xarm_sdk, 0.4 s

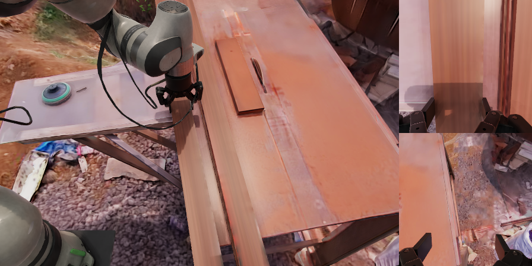R 348 -541 385, 46 0 -89, -3 -100 -2, 88. L 462 195 26, 0 0 -100, 17 -98 0, 67. Camera -132 129 726, 58 1 -82, 1 -100 0
right.set_servo_cartesian([347.7, -541.0, 384.6, -178.7, -27.5, -2.5])
right.set_gripper_position(850)
left.set_servo_cartesian([461.9, 195.0, 26.1, 179.7, -0.1, 9.9])
left.set_gripper_position(644)

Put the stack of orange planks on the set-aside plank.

left.set_servo_cartesian([462.0, 195.3, 23.5, 179.7, -0.1, 9.9])
left.set_gripper_position(847)
